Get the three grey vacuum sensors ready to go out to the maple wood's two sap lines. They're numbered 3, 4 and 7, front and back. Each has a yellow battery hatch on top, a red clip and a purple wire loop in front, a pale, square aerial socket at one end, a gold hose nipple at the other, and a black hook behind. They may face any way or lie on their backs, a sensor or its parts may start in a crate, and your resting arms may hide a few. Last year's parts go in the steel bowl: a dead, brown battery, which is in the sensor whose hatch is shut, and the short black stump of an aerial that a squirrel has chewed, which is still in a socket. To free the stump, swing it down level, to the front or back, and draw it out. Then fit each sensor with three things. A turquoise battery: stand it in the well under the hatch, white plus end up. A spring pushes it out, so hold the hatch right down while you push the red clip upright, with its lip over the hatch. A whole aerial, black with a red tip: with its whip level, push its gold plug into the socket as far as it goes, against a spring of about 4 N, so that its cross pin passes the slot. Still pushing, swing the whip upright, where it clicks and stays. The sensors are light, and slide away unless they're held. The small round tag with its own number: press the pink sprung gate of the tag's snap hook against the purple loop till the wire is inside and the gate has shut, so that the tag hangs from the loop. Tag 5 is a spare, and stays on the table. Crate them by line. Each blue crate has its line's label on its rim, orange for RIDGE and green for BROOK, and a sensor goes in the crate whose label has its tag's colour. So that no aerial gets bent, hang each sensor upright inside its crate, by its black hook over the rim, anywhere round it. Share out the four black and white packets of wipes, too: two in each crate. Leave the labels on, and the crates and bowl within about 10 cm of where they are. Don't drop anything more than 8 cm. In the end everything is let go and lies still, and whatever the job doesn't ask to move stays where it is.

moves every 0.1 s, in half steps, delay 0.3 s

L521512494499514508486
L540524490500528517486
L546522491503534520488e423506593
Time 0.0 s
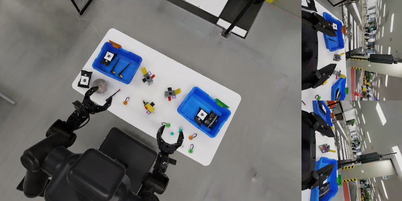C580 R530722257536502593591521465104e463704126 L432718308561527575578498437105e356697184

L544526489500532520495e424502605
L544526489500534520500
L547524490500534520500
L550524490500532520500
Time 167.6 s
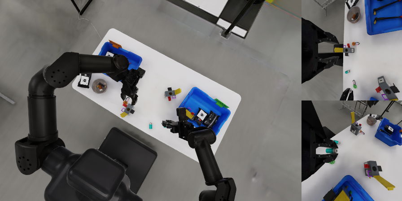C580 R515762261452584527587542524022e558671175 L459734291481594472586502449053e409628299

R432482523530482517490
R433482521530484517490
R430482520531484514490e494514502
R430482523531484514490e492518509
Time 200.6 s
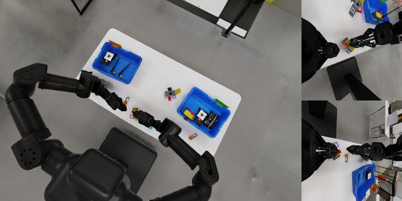C580 R466763276438569536550499587000e552677194 L450764283542583465426509433000e361653297

R504512492 L487512520518532507526
R504512492 L487512520519534506514
R504512492 L486512521519534506507
R504512492 L487512520518532507500
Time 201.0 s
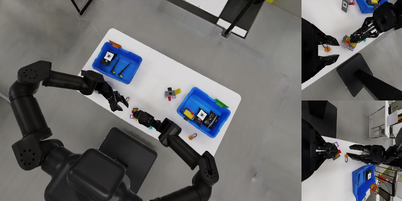C580 R466763276438569536550499587000e552677194 L449765285531589466412514455042e367652299

R504512492 L488514521518532507500e522502506
R504512492 L488514521518532507500e522502506
R504512492 L492514519518532507500
R504512492 L492514519519534506500
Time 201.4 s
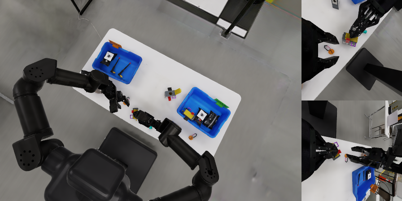C580 R466763276438569536550499587000e552677194 L448767288520594471403515482052e373650301

R504512492 L490514520519532506500
R504512492 L489514518518532507500
R504512492 L490514517518534507500
R504512492 L491510514511518504500e508504501
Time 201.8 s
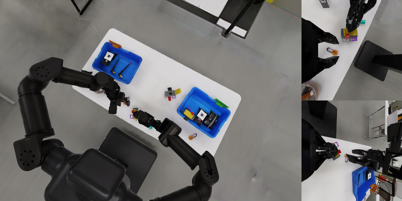C580 R466763276438569536550499587000e552677194 L447770292510598481401512512052e380649303

R504512492 L490510513510516503500e506506501
R504512492 L491514514515524504500
R504512492 L494512509511518504500
R504512492 L493512508511518504500
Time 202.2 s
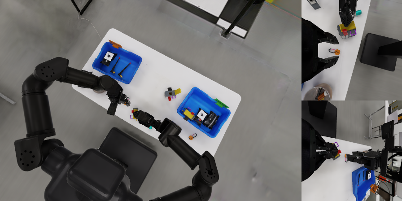C580 R466763276438569536550499587000e552677194 L447771293505599488405508529052e384649303

R504512492 L491514514515526504500
R504512492 L490512507511520504500
R504512492 L492506503504506502500
R504512492 L492502506
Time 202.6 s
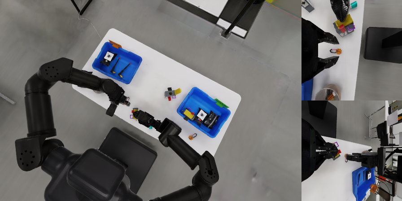C580 R466763276438569536550499587000e552677194 L447773295502600496411503545052e388649304

R504512492 L492502506
R504512492 L494502505
R504512492 L494504505
R504512492 L496502505
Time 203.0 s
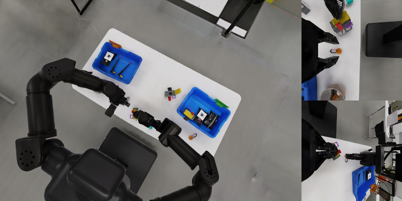C580 R466763276438569536550499587000e552677194 L446774295501600499414501551052e389648304

R504512492
R504512492
R504512492
R504512492
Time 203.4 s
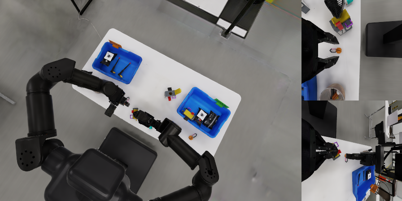C580 R466763276438569536550499587000e552677194 L446774296500600499414501550052e390649304

R504512492
R504512492
R504512492
R504512492 L500516503
R504512492 L500530503
R504512492 L498526497
R504512492 L498522497500502503500
R504512492 L500520500
R504512492 L499520498
R504512492 L499518498
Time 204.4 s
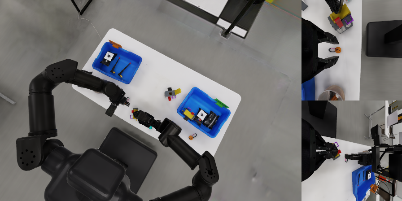C580 R466763276438569536550499587000e552677194 L446778297500600500414500550052e391651304

R504512492 L499514498
R504512492 L499514496
R504512492 L498516494
R504512492 L498514494
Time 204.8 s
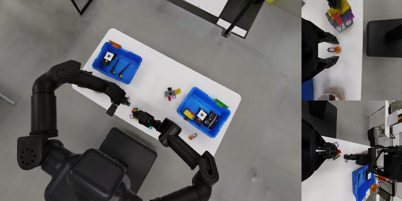C580 R466763276438569536550499587000e552677194 L446782298500600500414500551052e393653304

R504512492 L499508496500502500460
R504512492 L500504497500502500460
R504512492 L499502496500500500460
R504512492 L498502494500500500470
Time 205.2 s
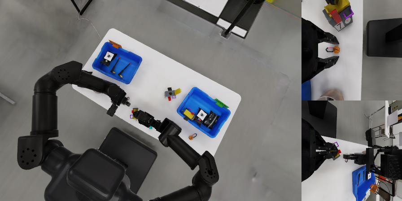C580 R466763276438569536550499587000e552677194 L446784297500600500414500551048e394654304

R504512492 L498500494498500501470
R504512492 L498502494498500501470
R504512492 L499502496
R504512492 L499502496
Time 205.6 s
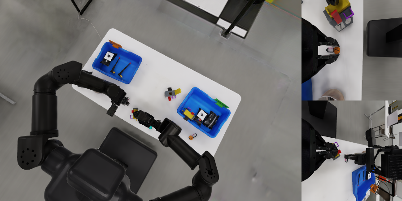C580 R466763276438569536550499587000e552677194 L446784297500600501414500551031e393654304

R504512492 L499502496
R504512492 L499502496
R504512492
R504512492
R504512492
R504512492
R504512492
R504512492
R504512492
R504512492
R504512492
R504512492 L498470494499500498490
R504512492 L497438492498498497490
R504512492 L487442482493492480490
R504512492 L478464464489488468490
R504512492 L466478448484484469490
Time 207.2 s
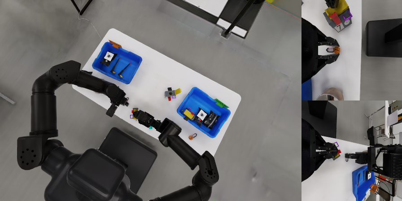C580 R466763276438569536550499587000e552677194 L445780296500600500414500551031e390653303

R504512492 L478478444485484466490
R504512492 L485480446486484465490e386522455
R504512492 L487484440485486466490
R504512492 L496486438485486466490
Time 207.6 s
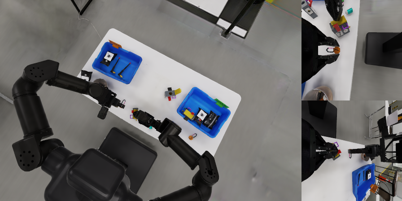C580 R466763276438569536550499587000e552677194 L441773289522597492412523542031e369650300

R504512492 L496488438484484469490
R504512492 L499490436484484469490
R504512492 L503490438485484466490
R504512492 L508492437483484468490
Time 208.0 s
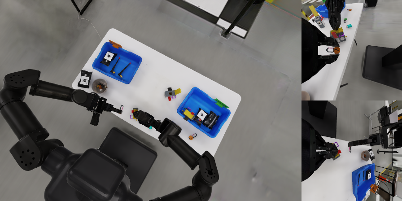C580 R466763276438569536550499587000e552677194 L440769277547587487417549529031e350654290

R504512492 L508496437484486469490
R504512492 L512496436484486469490
R504512492 L515498436484484469490
R504512492 L523500438484486469490
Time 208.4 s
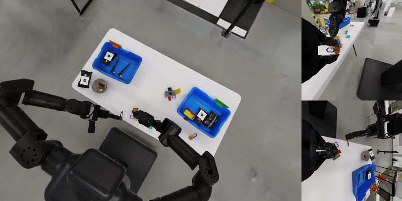C580 R466763276438569536550499587000e552677194 L442767266569571485430570513031e342658283

R504512492 L523502438483488470490e531556512
R504512492 L532504449484486469490e538568507
R504512492 L539504456484484469490
R504512492 L546506465486486468490
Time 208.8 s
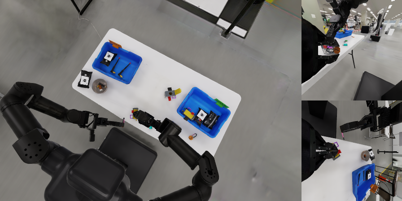C580 R466763276438569536550499587000e552677194 L447765254586550487449586498031e345666284

R504512492 L550508477486486468490
R504512492 L538516507489490478490
R504512492 L522520526494496489490
R504512492 L513516530500498493490
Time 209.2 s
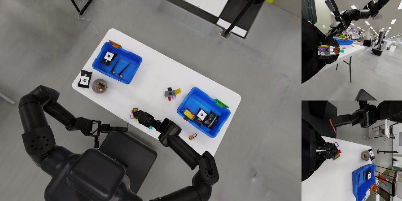C580 R466763276438569536550499587000e552677194 L456765246596526493473595484031e355680285

R504512492 L506512525
R504512492 L501512522
R504512492 L502508523
R504512492 L504504519
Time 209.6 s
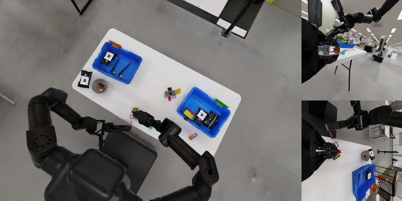C580 R466763276438569536550499587000e552677194 L460768250598518496482596479031e361687285

R504512492 L504504519
R504512492 L503504518e496500498
R504512492 L503502518e495500496
R504512492 L500506517
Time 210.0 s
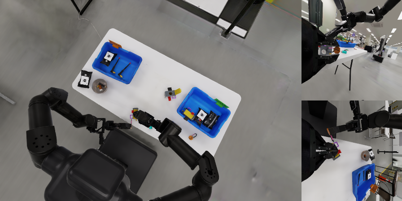C580 R466763276438569536550499587000e552677194 L460770253598518496482596479031e361687285

R504512492 L500504510
R504512492 L502500506
R504512492 L502498503
R504512492 L502498503
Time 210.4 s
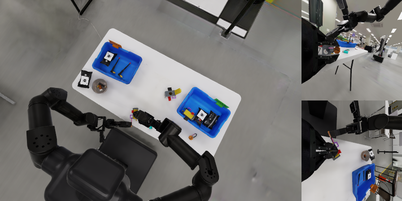C580 R466763276438569536550499587000e552677194 L460771256598518496482596479031e361687285

R504512492 L502498503
R504512492 L504496502
R504512492
R504512492
R504512492
R504512492
R504512492
R504512492
R504512492
R504512492
R504512492 L501496504500494503490
R504512492 L503492510500488503490
R504512492 L500488507498492501490
R504512492 L498490501
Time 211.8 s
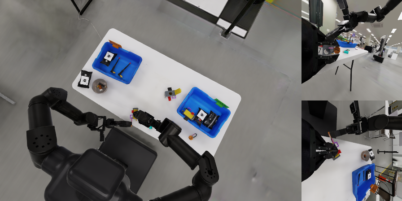C580 R466763276438569536550499587000e552677194 L461771257598518497482596479031e361687285

R504512492 L498490504
R504512492 L498488501
R504512492 L497488500
R504512492 L499490498
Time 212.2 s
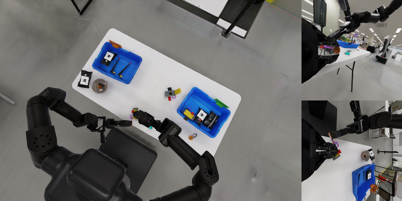C580 R466763276438569536550499587000e552677194 L461769258598518501482596477031e359686285

R504512492 L499494496506500501490
R504512492 L500494493508500501490
R504512492 L498502491517500500490
R504512492 L497512492527500500490
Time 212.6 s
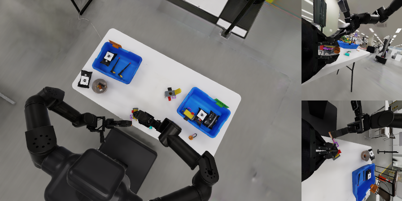C580 R466763276438569536550499587000e552677194 L461767258598519501482596478031e358685285

R504512492 L493518488531502502490
R504512492 L493520490532502503490
R504512492 L495516494521500502490
R504512492 L495516494521500502490
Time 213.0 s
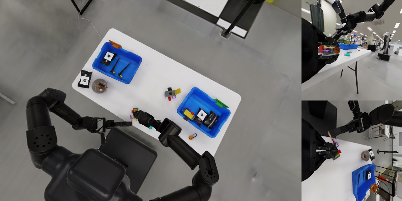C580 R466763276438569536550499587000e552677194 L462767257598517504483598494031e359687284

R504512492 L495518496531500502490
R504512492 L494514495520500500490
R504512492 L492510493504502502514e493506490
R504512492 L496504498501500502512
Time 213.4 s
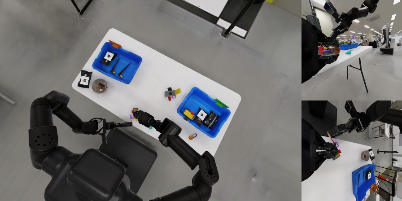C580 R466763276438569536550499587000e552677194 L462769257598517507482597514031e361691282

R504512492 L496504501501500502510
R504512492 L497504500
R504512492
R504512492
